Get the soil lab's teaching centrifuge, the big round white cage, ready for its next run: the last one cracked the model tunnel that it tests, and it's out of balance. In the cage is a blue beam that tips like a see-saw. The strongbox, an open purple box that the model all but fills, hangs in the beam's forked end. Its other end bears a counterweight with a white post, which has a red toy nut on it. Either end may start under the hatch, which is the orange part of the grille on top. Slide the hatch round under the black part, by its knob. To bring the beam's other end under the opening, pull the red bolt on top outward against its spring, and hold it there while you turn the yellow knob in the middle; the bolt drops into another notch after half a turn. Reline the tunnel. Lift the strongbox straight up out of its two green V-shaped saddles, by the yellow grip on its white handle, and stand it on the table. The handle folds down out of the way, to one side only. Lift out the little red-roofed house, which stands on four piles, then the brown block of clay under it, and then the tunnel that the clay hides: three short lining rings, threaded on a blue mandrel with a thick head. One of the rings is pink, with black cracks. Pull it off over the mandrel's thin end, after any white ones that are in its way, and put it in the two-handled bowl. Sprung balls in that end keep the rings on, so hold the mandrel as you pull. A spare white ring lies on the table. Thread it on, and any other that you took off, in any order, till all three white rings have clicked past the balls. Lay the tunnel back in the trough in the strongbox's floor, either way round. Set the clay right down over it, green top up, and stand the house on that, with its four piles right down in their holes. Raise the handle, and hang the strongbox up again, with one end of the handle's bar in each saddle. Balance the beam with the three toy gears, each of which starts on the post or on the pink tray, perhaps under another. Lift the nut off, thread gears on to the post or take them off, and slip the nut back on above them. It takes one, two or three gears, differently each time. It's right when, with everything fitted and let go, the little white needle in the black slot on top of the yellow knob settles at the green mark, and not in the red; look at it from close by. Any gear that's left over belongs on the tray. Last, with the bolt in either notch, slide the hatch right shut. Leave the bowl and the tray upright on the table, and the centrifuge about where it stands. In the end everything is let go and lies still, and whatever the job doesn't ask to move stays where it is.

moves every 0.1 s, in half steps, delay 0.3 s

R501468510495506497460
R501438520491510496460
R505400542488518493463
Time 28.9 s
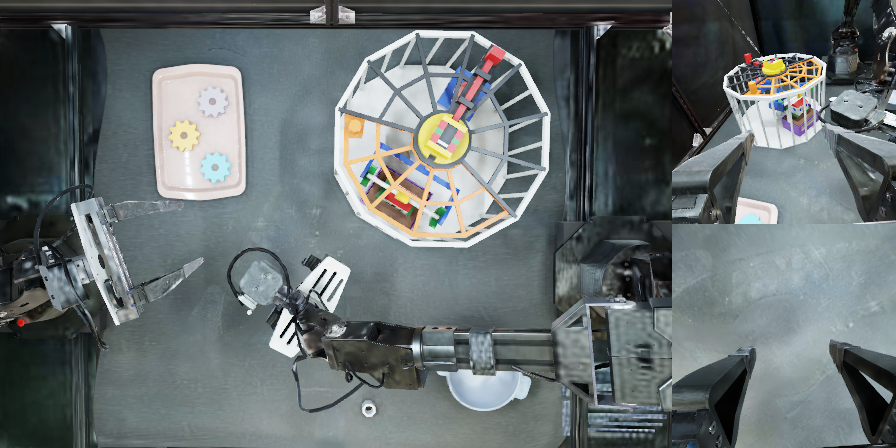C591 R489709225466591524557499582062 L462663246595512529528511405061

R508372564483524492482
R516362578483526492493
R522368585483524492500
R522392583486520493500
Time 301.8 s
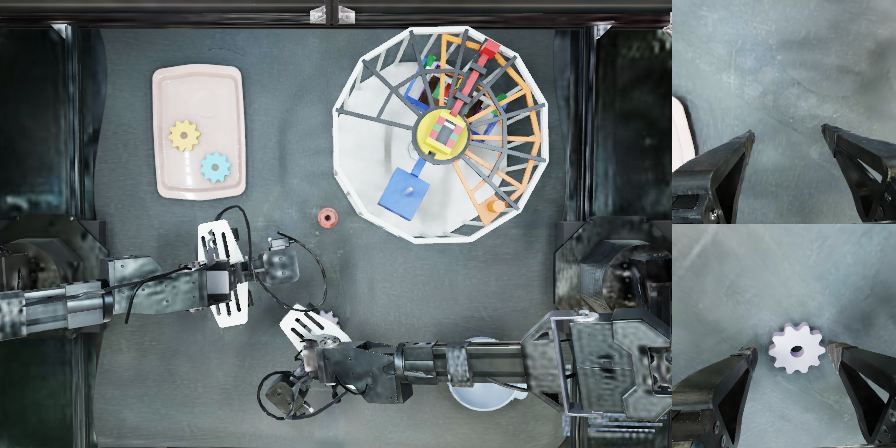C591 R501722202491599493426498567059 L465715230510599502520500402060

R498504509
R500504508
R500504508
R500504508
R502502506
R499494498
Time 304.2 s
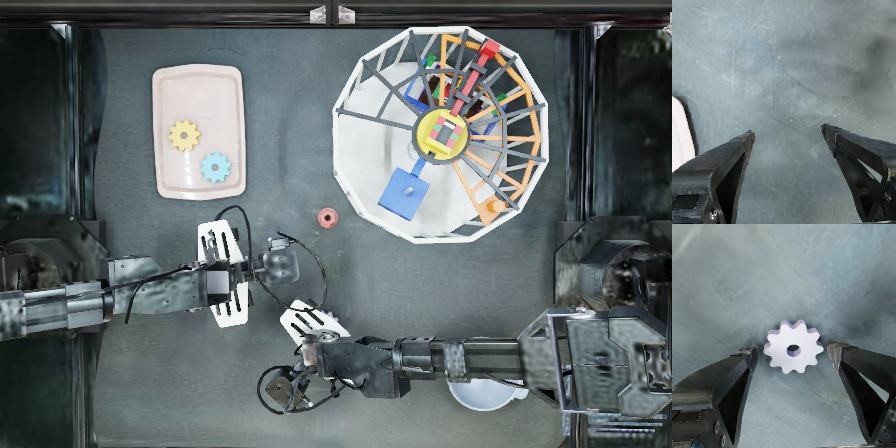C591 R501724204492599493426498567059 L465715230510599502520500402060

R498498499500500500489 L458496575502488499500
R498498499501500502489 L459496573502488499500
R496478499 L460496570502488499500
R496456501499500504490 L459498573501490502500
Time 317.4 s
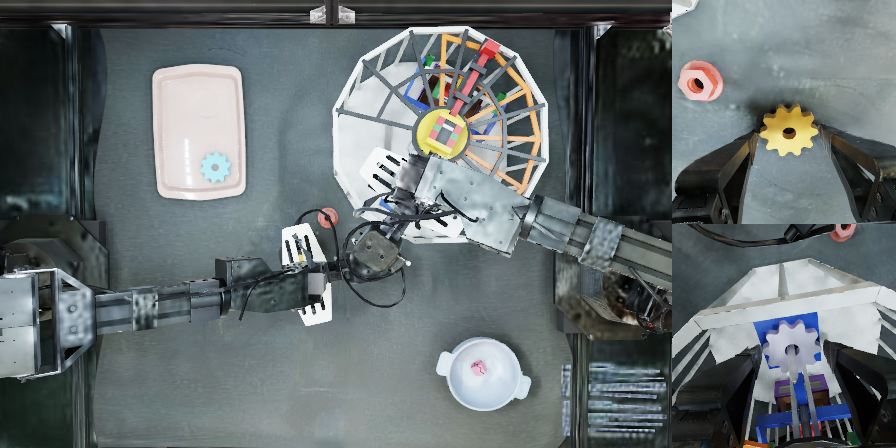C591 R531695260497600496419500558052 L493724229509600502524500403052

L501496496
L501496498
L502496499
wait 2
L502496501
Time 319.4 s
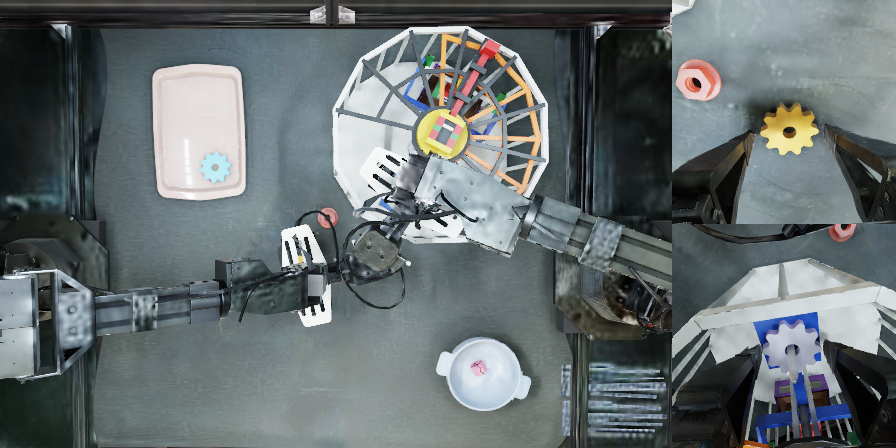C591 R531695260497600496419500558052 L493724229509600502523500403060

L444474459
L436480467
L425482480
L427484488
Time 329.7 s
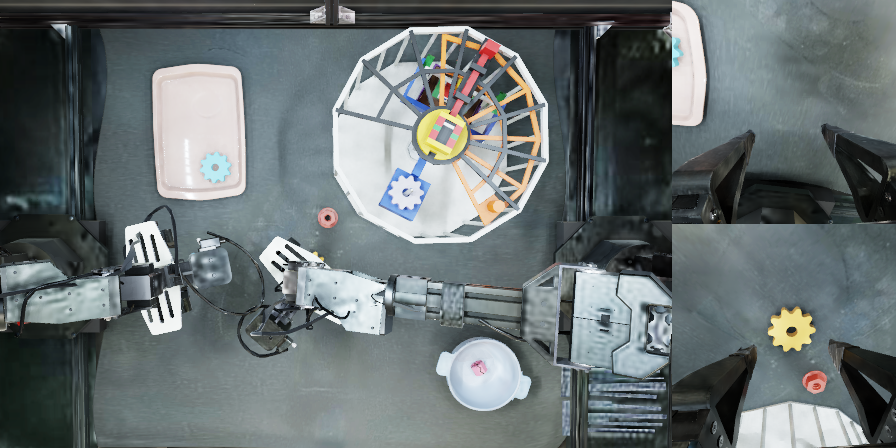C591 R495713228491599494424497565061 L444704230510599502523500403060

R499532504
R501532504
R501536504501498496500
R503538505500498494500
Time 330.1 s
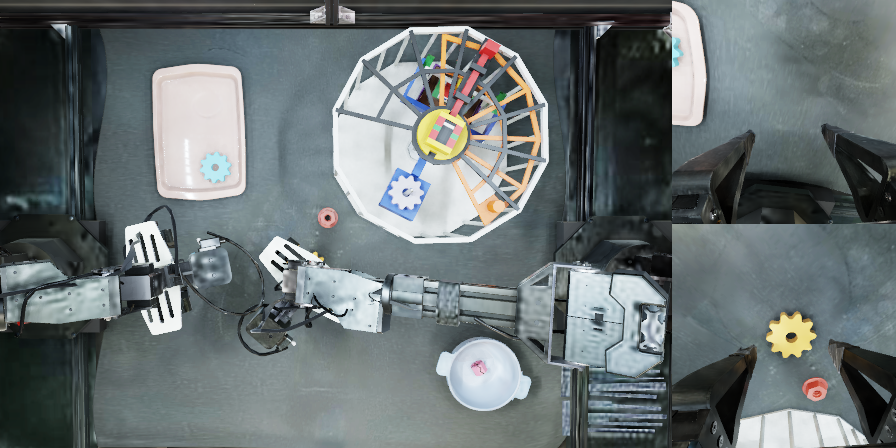C591 R494716228491599494424497565061 L444704230510599502523500403060

R503536503500498494500
R501530504
R499522504
R497518505
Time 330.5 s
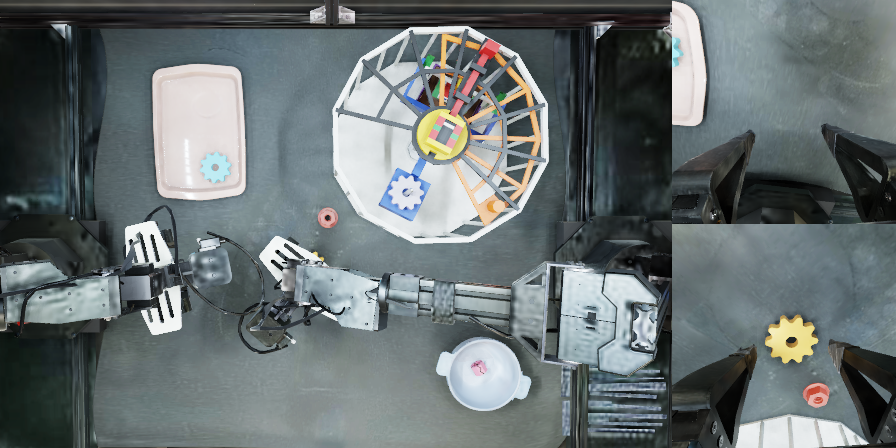C591 R494719228492599494424498565061 L444704230510599502523500403060

R497516505
R499516504
R497512503
R497506503
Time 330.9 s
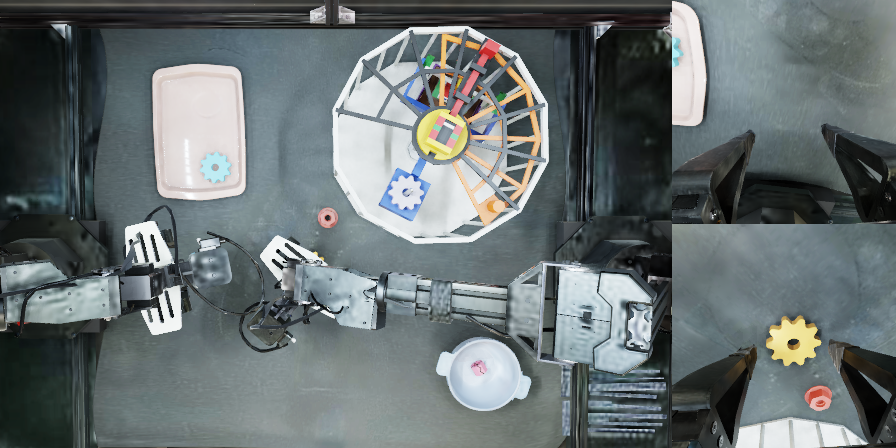C591 R495720229493600494424498565061 L444704230510599502523500403060

hold
hold
hold
hold
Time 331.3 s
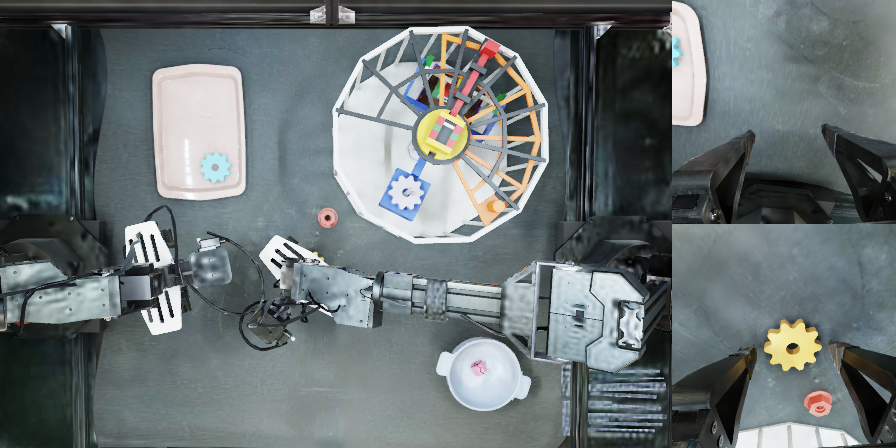C591 R494722229493600494423499564061 L444704230510599502523500403060

R502502499500500500478
R500500500499500502478
R502502499500500500488
R502500499
R504502501
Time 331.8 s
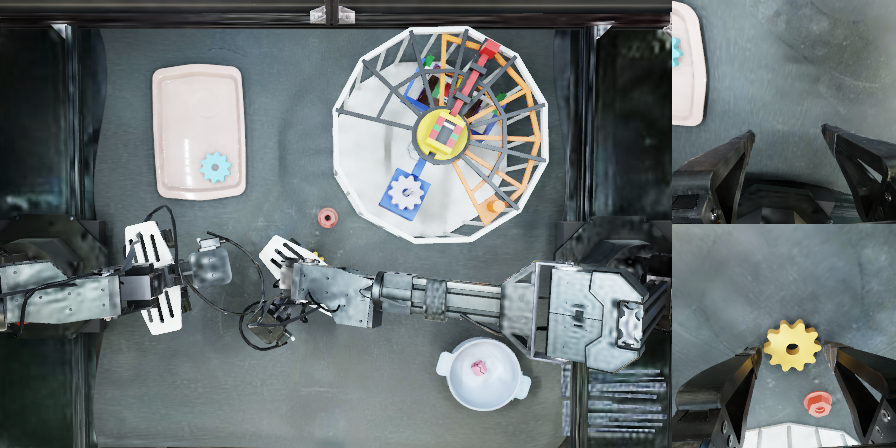C591 R494722229493600494423499564047 L444704230510599502523500403060

R504502501
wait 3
R502474501499500502500
R503446503500500506500
R507404511500500506500
R509374518500502508500
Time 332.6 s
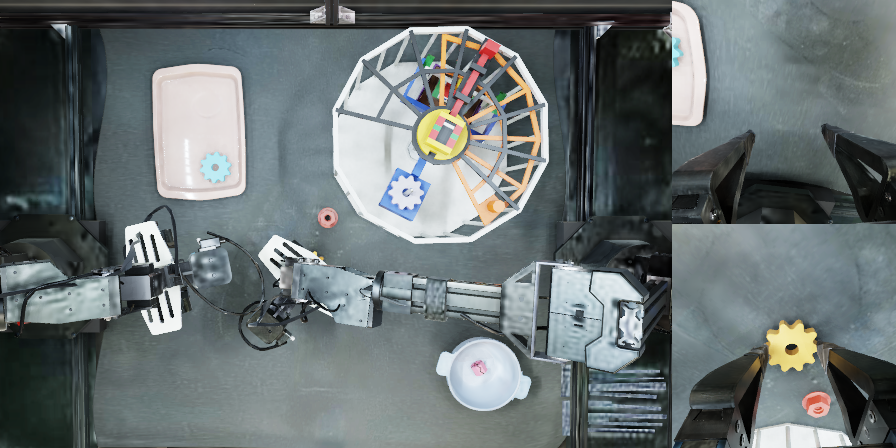C591 R494722229493600494423498564040 L444704230510599502523500403060

R515360525502502506500
R514354529502504508500
R519354532502504508500
R523356533500502506500
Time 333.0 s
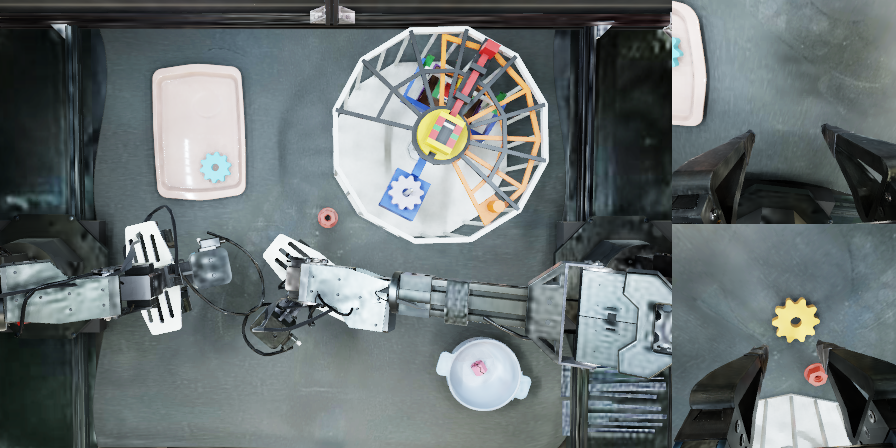C591 R497709230493600494423499564040 L444704230510599502523500403060

R535366540502502506500
R545376546501504504500
R552404548
R556428549501504502500
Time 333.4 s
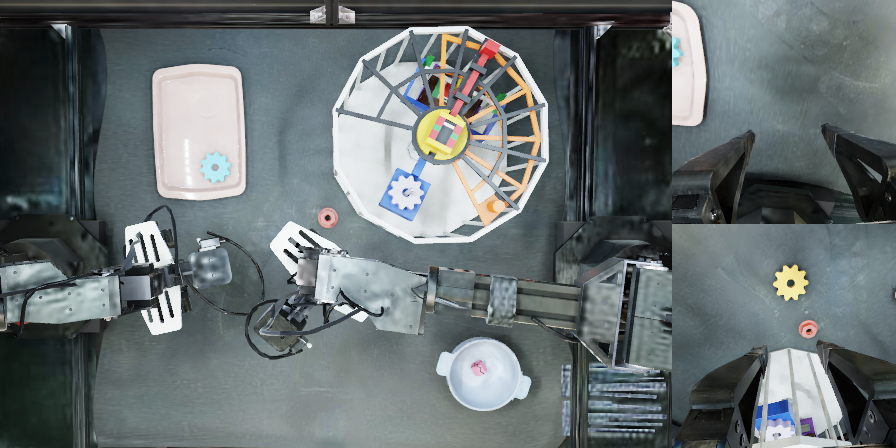C591 R503688235494600495424499565040 L444704230510599502523500403060

R560448546
R560460548
R560466548500502500500
R561468550
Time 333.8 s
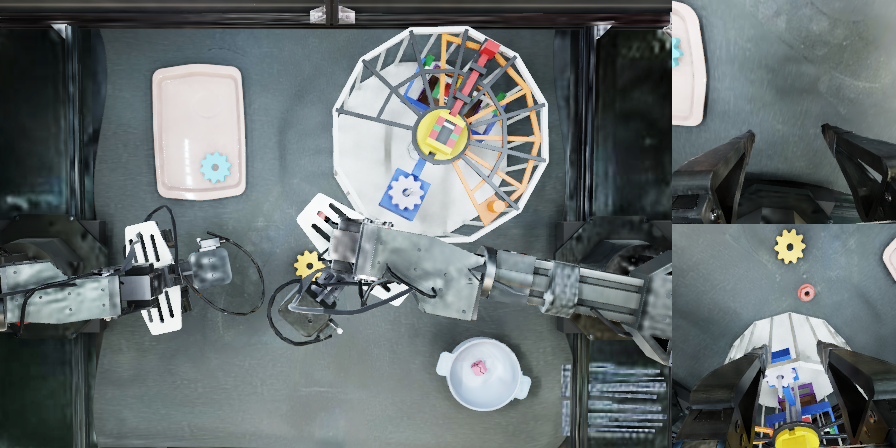C591 R512674244494600495425498567040 L444704230510599502523500403060

R538478534
R534488528
R534496526500500500500
R534496528
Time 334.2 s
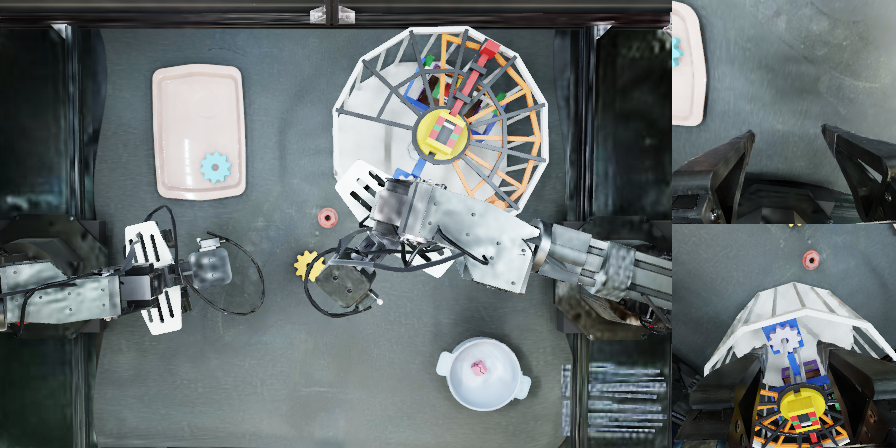C591 R523669253495600496426499568040 L444704230510599502523500403060

R530496529
R520496522501502502500
R509504512
R501512504
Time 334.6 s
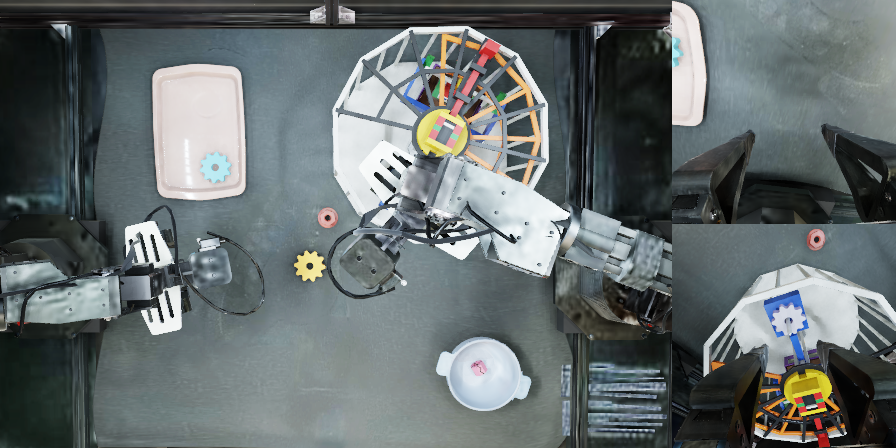C591 R529669257496600495426500568040 L444704230510599502523500403060

R497512503
R495512503
R495512503500500500500
R495514503
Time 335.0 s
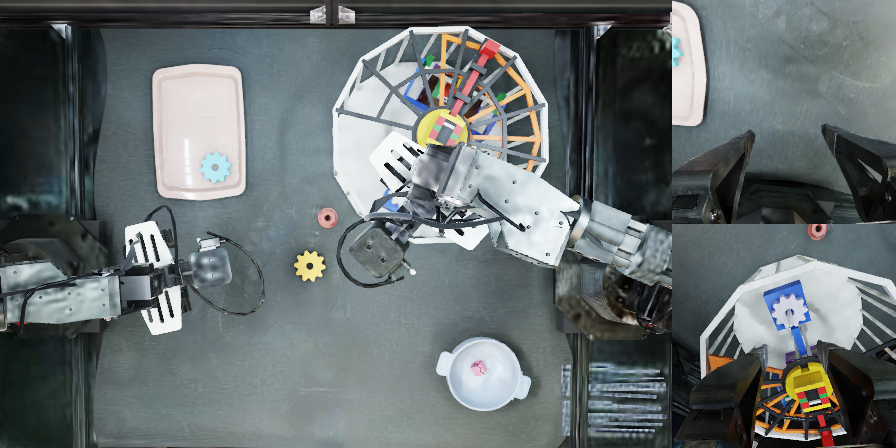C591 R531670259496600495427500568040 L444704230510599502523500403060

R497514503
R497512503
R497510503
R495508503
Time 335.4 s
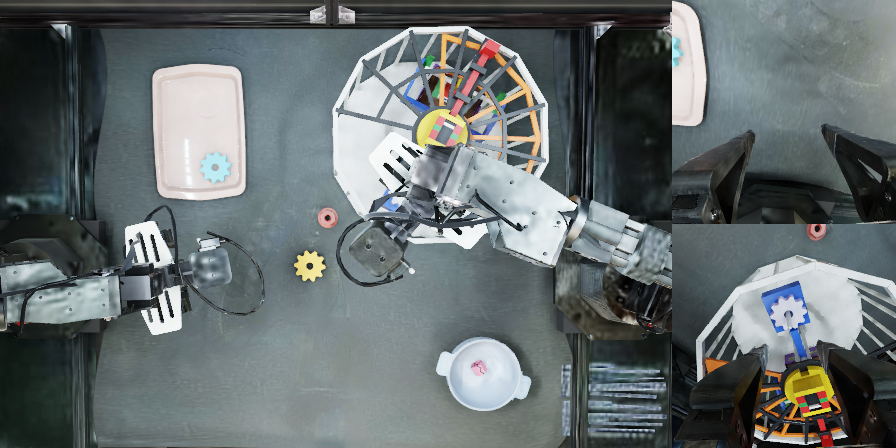C591 R531672259495600496427499568040 L444704230510599502523500403060

R494506502
R497506503
R496506501
R496506501
R496502501
hold
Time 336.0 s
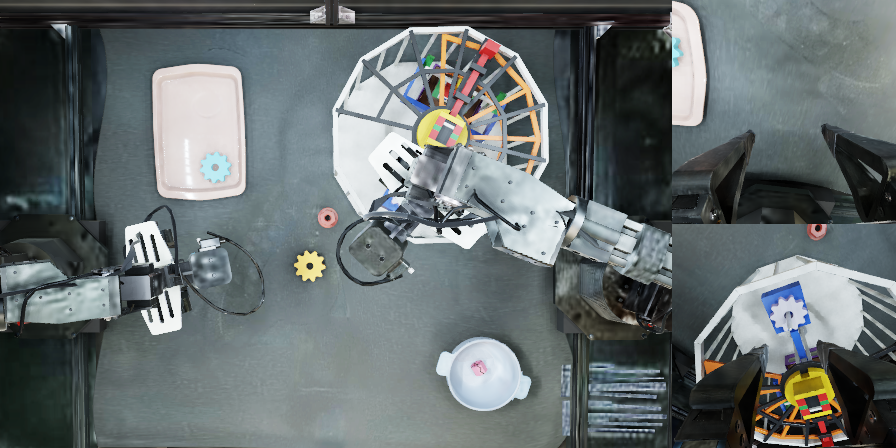C591 R531673259495600496427500568040 L444704230510599502523500403060

hold
hold
hold
R476498486501500502521
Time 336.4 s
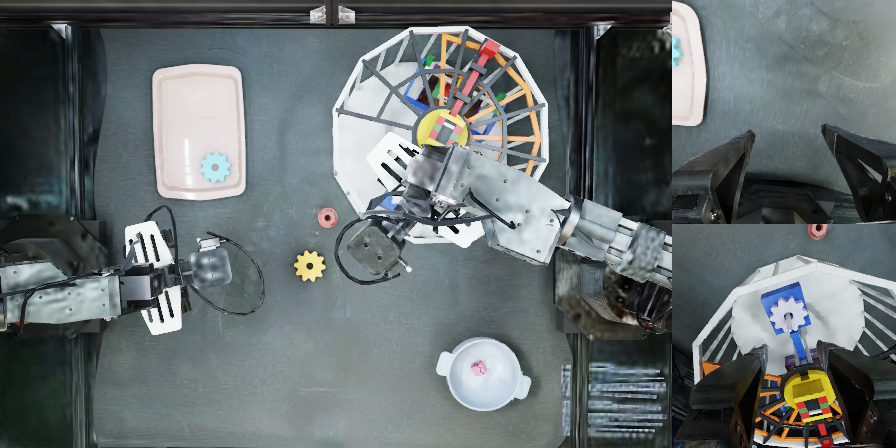C591 R531674259496600495427500568040 L444704230510599502523500403060

R453498469501500502521
R437500450501498502512
R432502437
R432504437
R453500456
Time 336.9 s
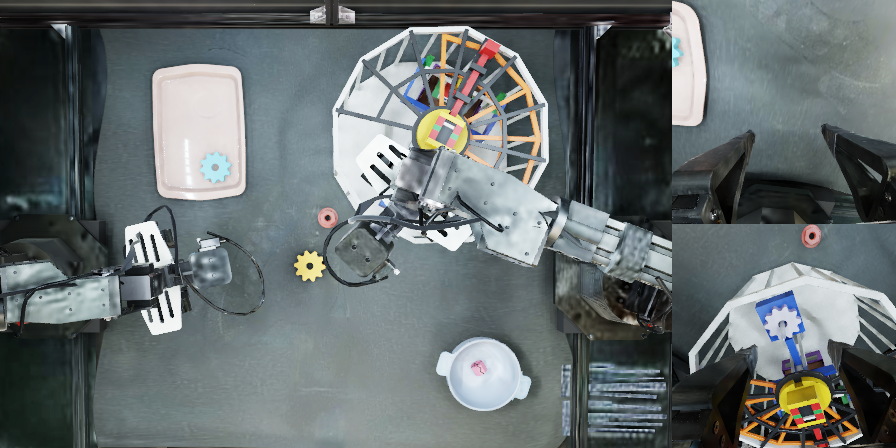C591 R526674258495600496428499569060 L444704230510599502523500403060

R459514461501498502500
R454528460
R444538451499496502500
R461524461
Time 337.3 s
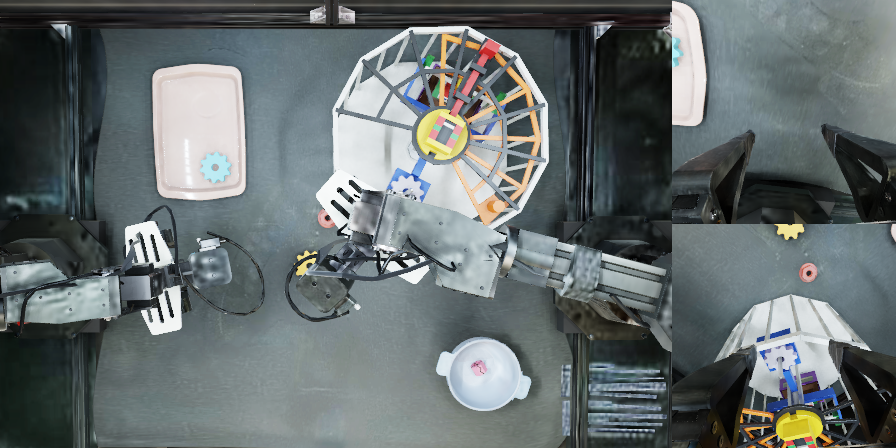C591 R517675249495600495427499568061 L444704230510599502523500403060

R471534466
R473548468
R472566464500498500500
R481556468
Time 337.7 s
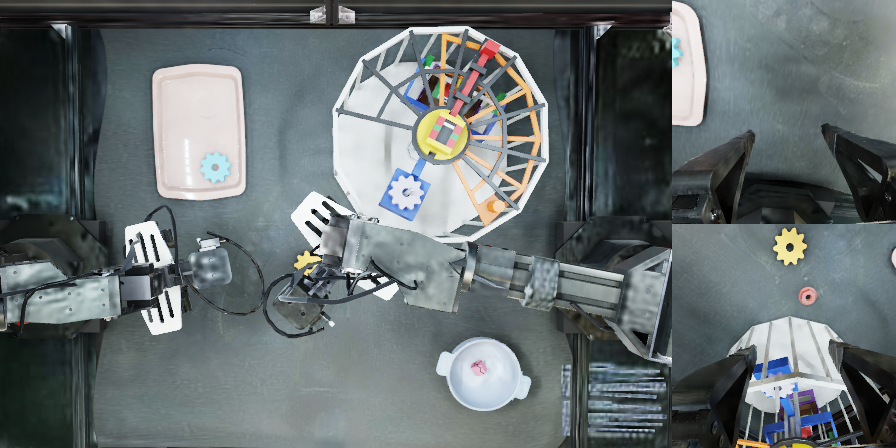C591 R509681243495600495425500567061 L444704230510599502523500403060

R477552467500496500500
R469556467501498504500
R461562463499498504500
R465560462499496504500
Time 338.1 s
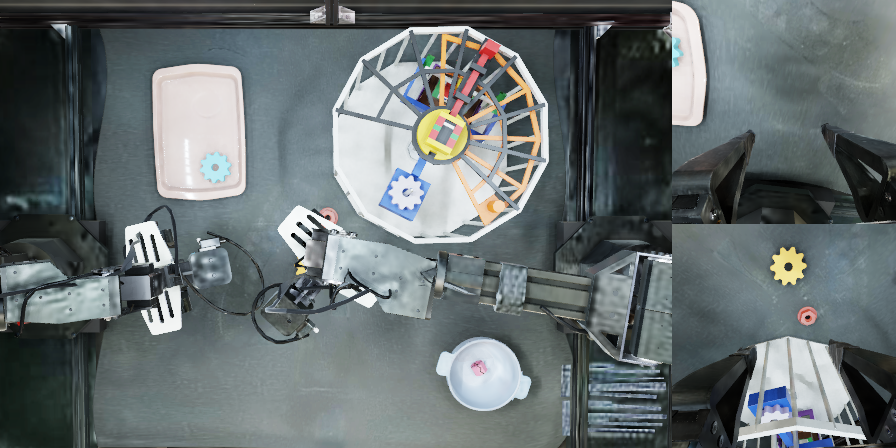C591 R504690239495600495425500566061 L444704230510599502523500403060

R469552467
R472538472
R475530476499498504500
R479522476
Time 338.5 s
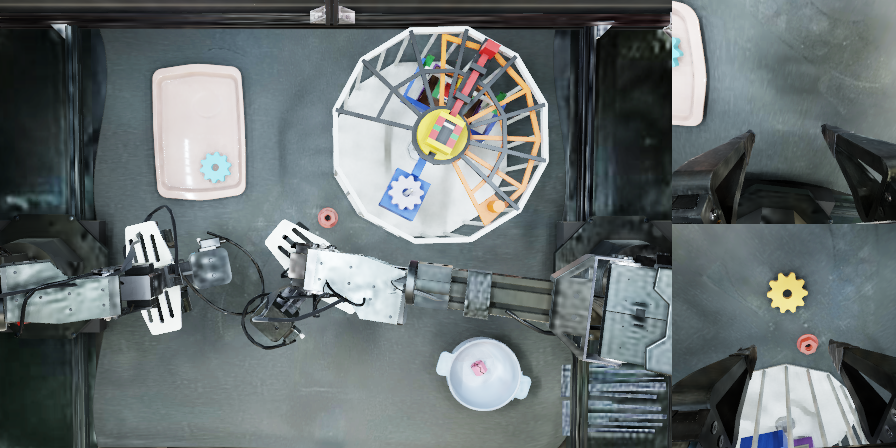C591 R499702234494600494424499565061 L444704230510599502523500403060

R482514480
R487510483
R492508486
R495506487
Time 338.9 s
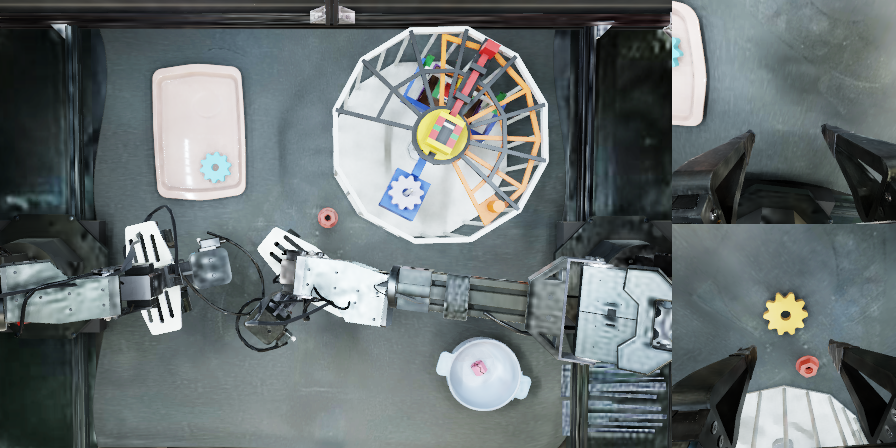C591 R495709232493600494423499564061 L444704230510599502523500403060

R497510488
R501512487
R503512487
R505506486
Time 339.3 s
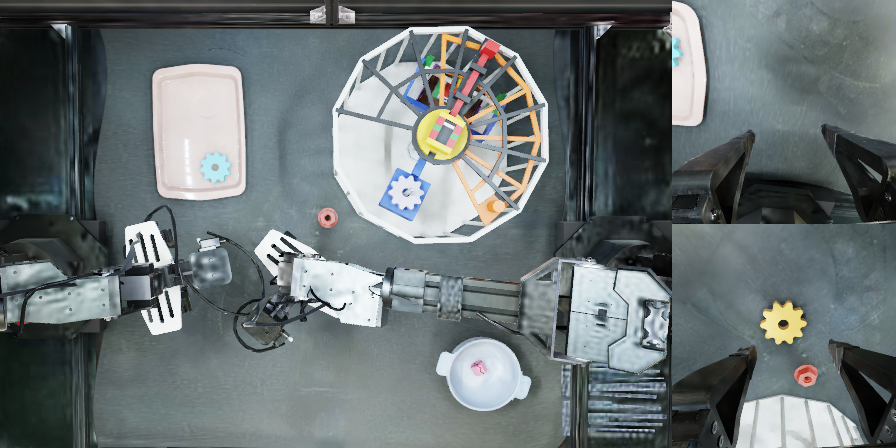C591 R494711231492599494423498564061 L444704230510599502523500403060

R505500488
R505500488
R503498489
R503498489
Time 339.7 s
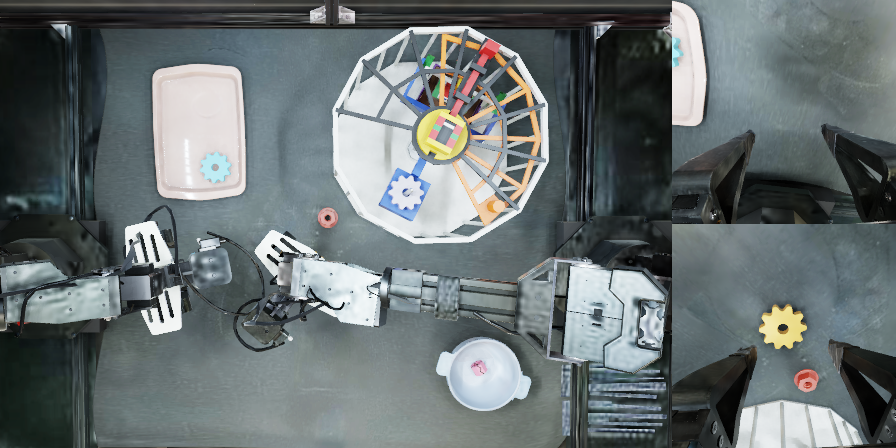C591 R493713231492599494423498564061 L444704230510599502523500403060

R501496489
R500496494
R500494500
R498492501
R498492501
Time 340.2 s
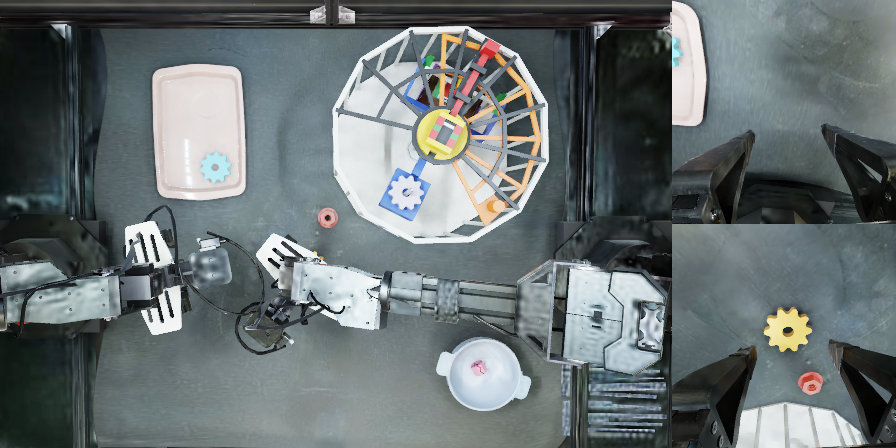C591 R494714229492599494423498564061 L444704230510599502523500403060

R498494501
R498494501
R498494501
R498494501
R498494501
R498496501
R498496501
hold
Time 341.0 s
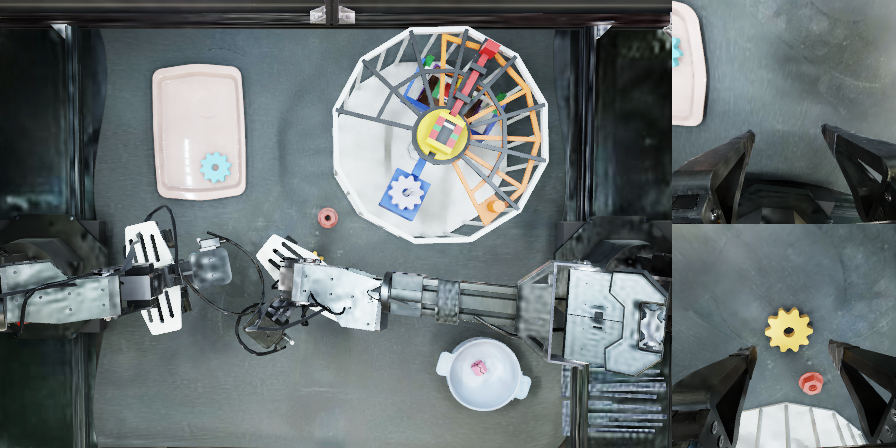C591 R494713229492599494423498564061 L444704230510599502523500403060

hold
R502514499499498498500
R502526499
R502536499501498496500
R504542501500498494500
R508548498500498492500
R508542498500498494500
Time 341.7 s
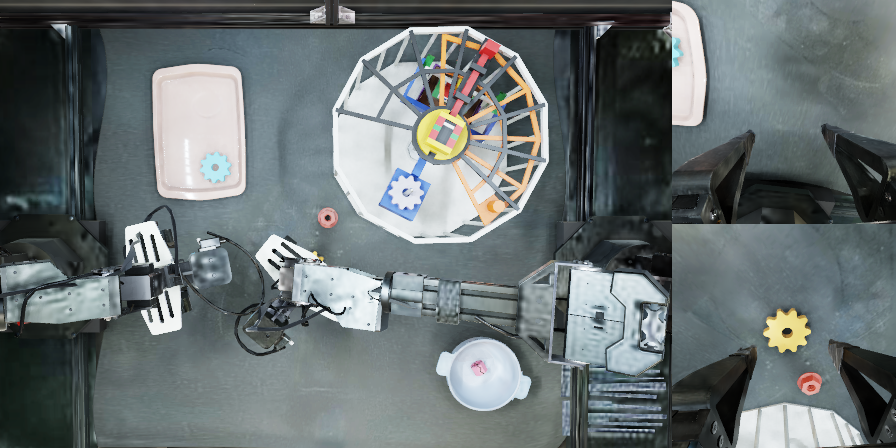C591 R493713229491599494423497564061 L444704230510599502523500403060

R508540498500498494500
R508542498500498494500
R508546498500500492500
R508544498500500492500
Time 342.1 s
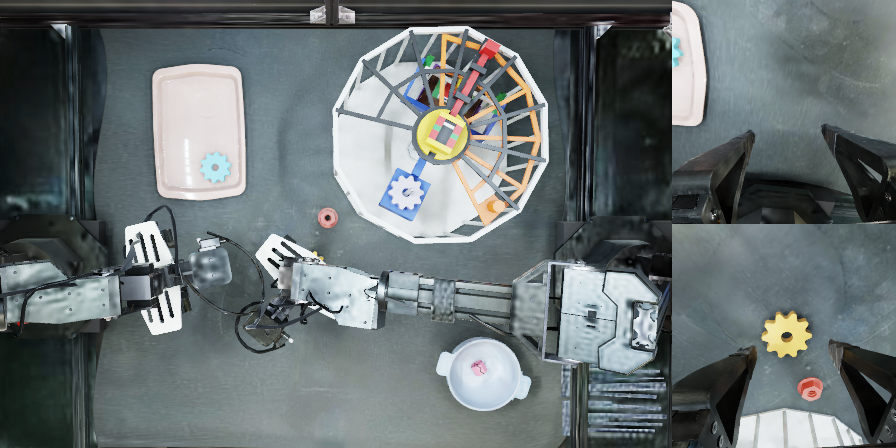C591 R493716229492599494423497564061 L444704230510599502523500403060

R508536498498498494500
R506530498
R506526498
R510526497500500494500
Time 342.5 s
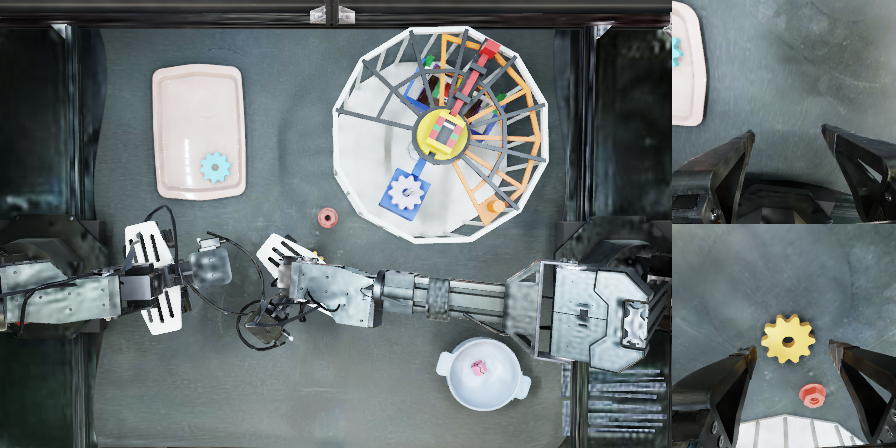C591 R494719229493600494423498564061 L444704230510599502523500403060

R510526497500500494500
R510526497498498494500
R508522500
R504512501
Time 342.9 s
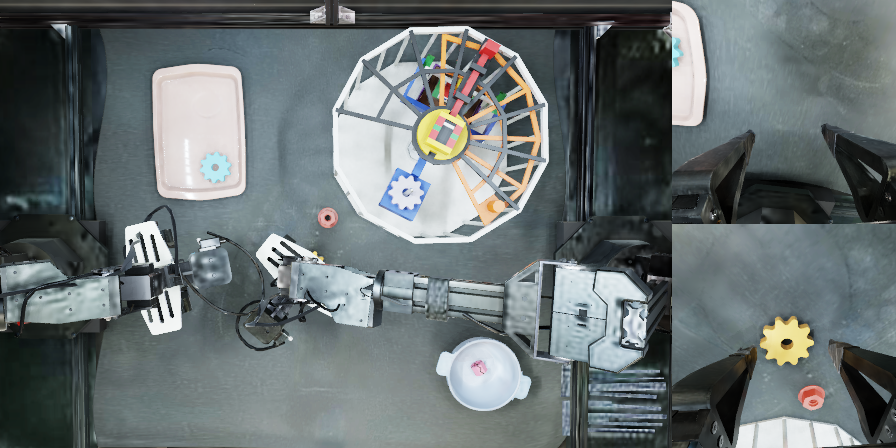C591 R493720229493600494423498564061 L444704230510599502523500403060

R502508501
hold
hold
hold
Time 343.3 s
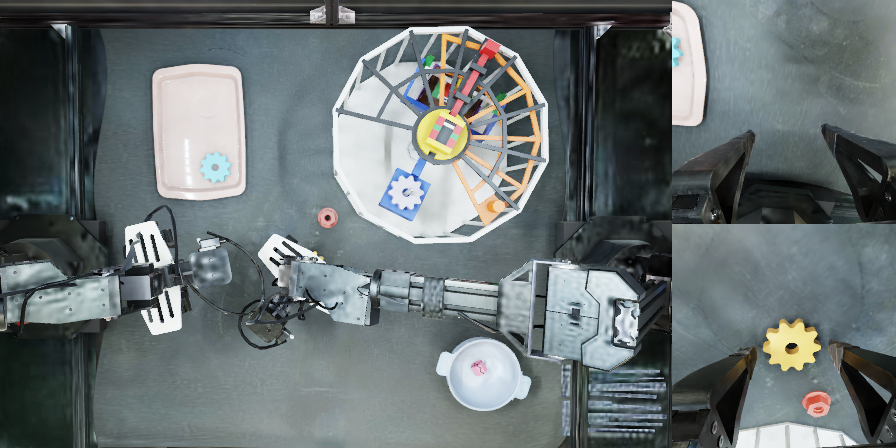C591 R494722229495600494423500564061 L444704230510599502523500403060

hold
R500498500500500500478
R500500500500500500478
R500500500500500500488
R500498500500500500488
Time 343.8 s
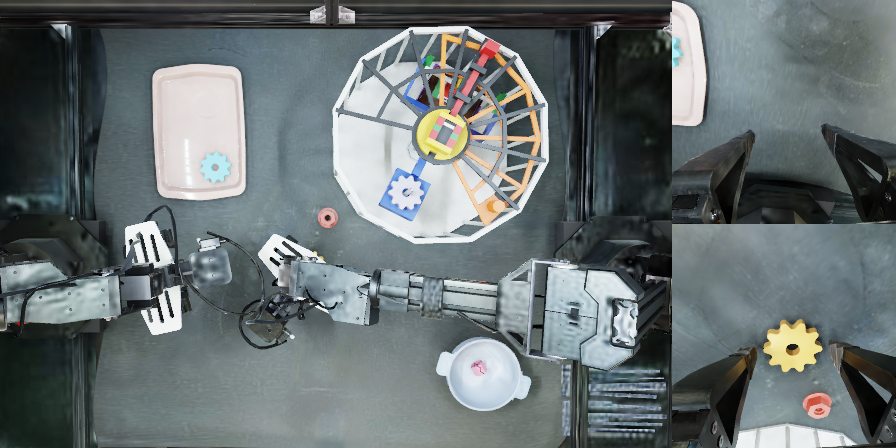C591 R494723229495600493423500563057 L444704230510599502523500403060

R500498500500500500488
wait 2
R501474502501500502490
R499446502502500506490
R506410509502500506490
R514380515502500506490
R519364526502498506490
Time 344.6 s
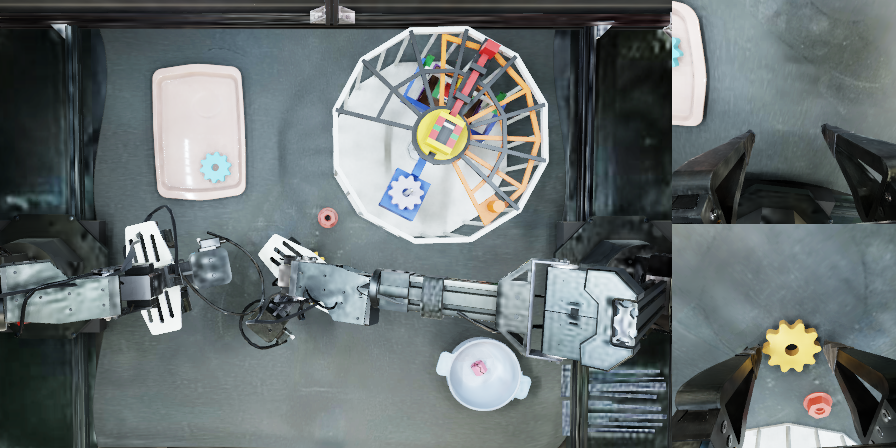C591 R495722229496600493423501563052 L444704230510599502523500403060

R519358532502498508490
R519356532502498508490
R523356531502498508490
R526360530503498505490
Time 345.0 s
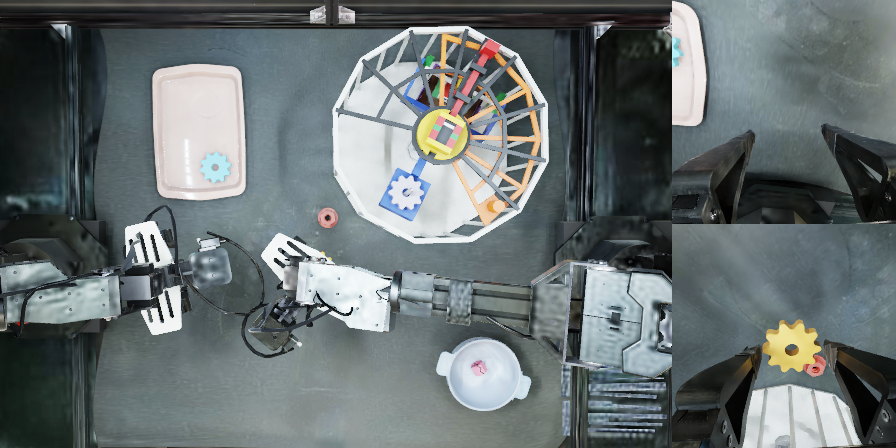C591 R498706231495600493422501562052 L444704230510599502523500403060

R529362532
R541392539503500503490
R553422544501498502490
R553446546
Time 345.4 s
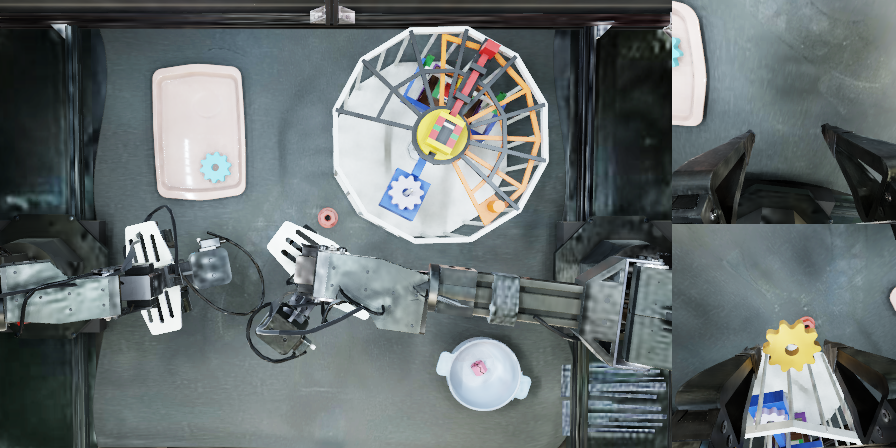C591 R503684236495600494420500561052 L444704230510599502523500403060

R560468548502500499490
R565482549
R566488553
R559490551
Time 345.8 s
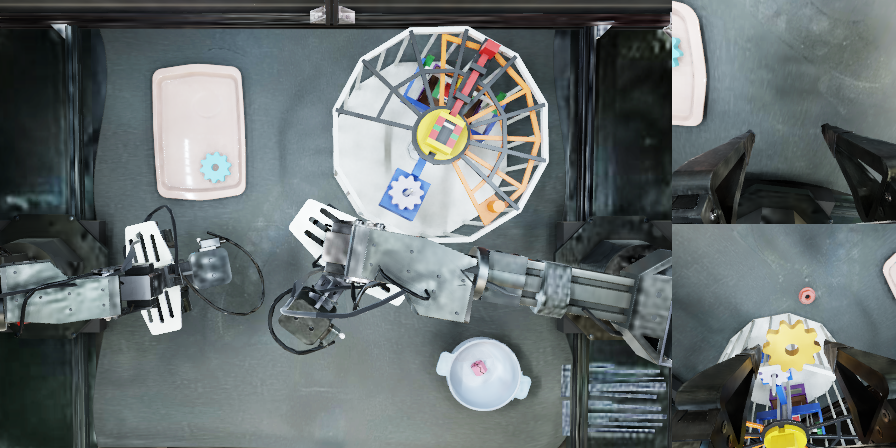C591 R511673243495600494419500559052 L444704230510599502523500403060

R550492543502500501490
R542494535
R534494528
R527494524
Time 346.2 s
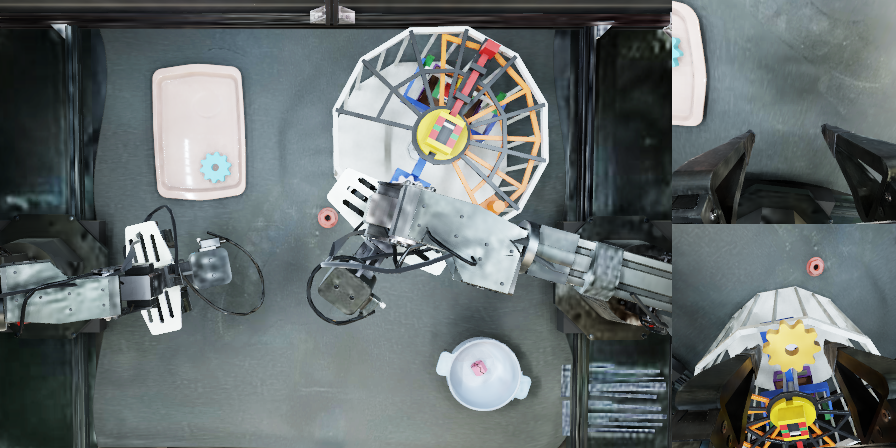C591 R522672251496600495419500559052 L444704230510599502523500403060

R522494519
R516496512
R511500512
R509504512500498500490
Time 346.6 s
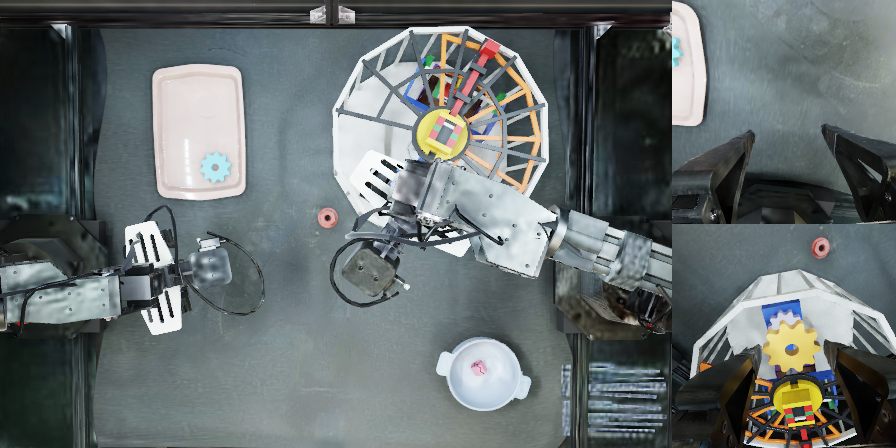C591 R527671256496600495419500558052 L444704230510599502523500403060

R510506514
R509508512
R509508510
R506502507
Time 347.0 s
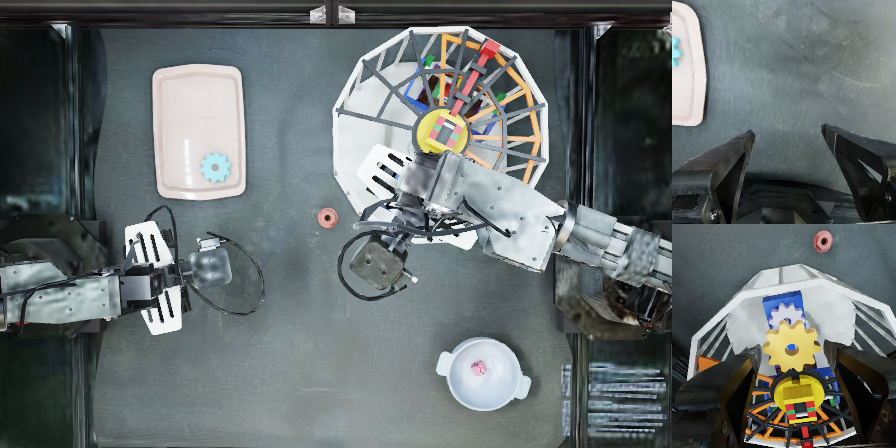C591 R529672257496600495418500558052 L444704230510599502523500403060

R503498503
R503496503
R502496501
R501496502
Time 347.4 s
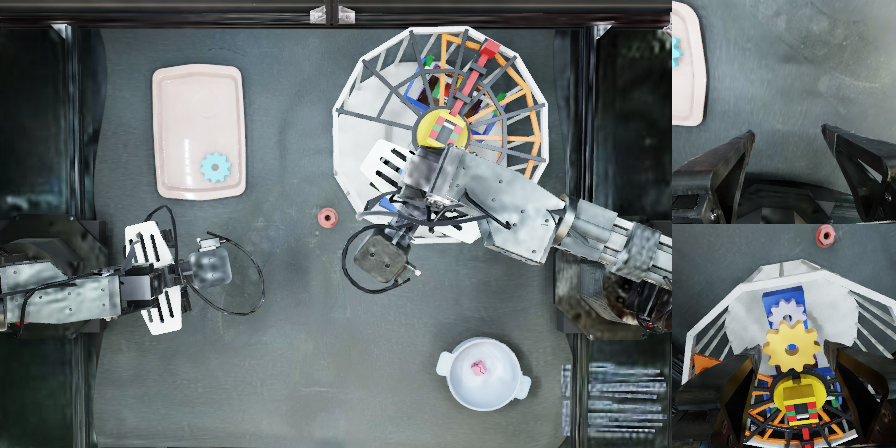C591 R530674259497600495418501557052 L444704230510599502523500403060

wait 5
R507518504
R512536507
R510550508498502501490
R505554505
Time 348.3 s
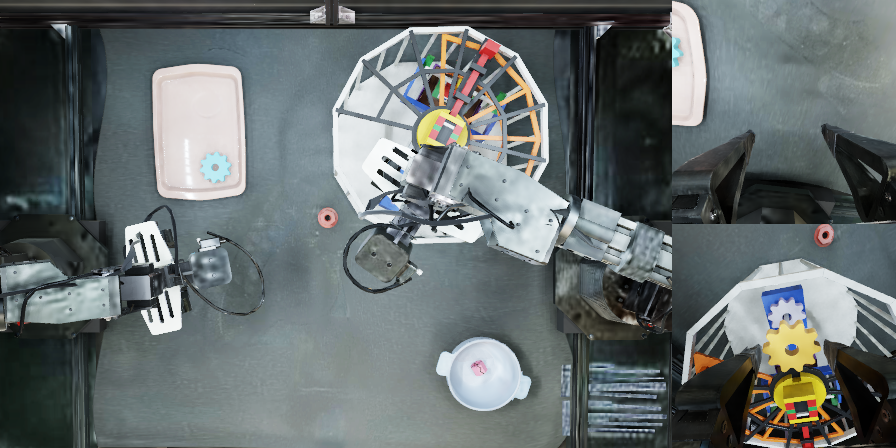C591 R530674259496600495418500558052 L444704230510599502523500403060

R502540501
R499538498
R499538496
R499530496
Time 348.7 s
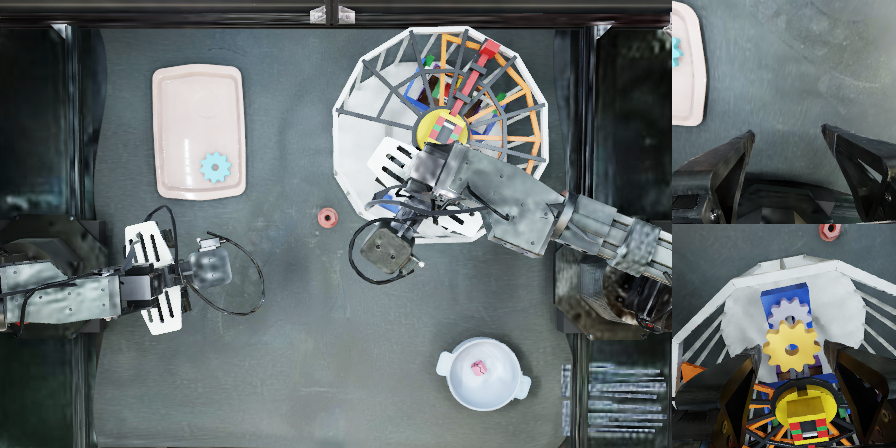C591 R532680261496600495419500558052 L444704230510599502523500403060

R499532498
R502532499498498494490
R502534501498498494490
R503534503498500494490
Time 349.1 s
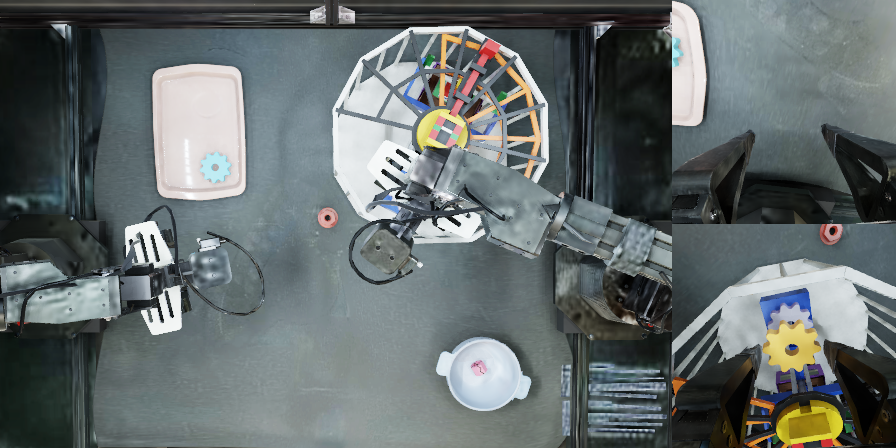C591 R532685260494600494419498558052 L444704230510599502523500403060

R503528503500500494490
R503528505
R502530506501502496490
R502530508
